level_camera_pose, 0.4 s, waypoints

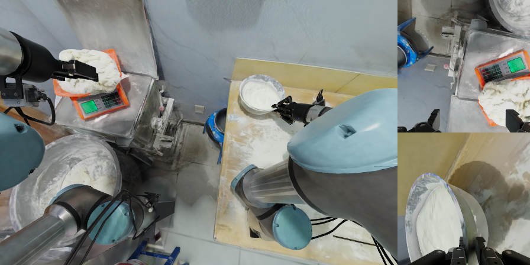R 352 656 395, -40 69 60, 38 72 -58, 17. L -329 339 306, 0 88 48, -100 -2 3, 88. Camera 767, -2 92 38, 100 2 0
R588664349460569560538572442017 L418585327500588548400498503088

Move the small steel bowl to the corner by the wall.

R588667349460570559538572442000
